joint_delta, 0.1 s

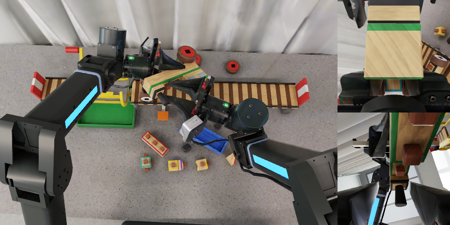R joints 16 112 44 74 -50 -65, 393 0 304, 41 91 5, -31 19 -93, 47. L joints -13 131 97 -13 69 -59, 468 -23 264, 3 -96 -26, -28 24 -93, 31. Camera 150 3 845, 33 1 -94, -1 -100 -1

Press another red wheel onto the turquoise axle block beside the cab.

R508515513501515505499 L503495488543497463469
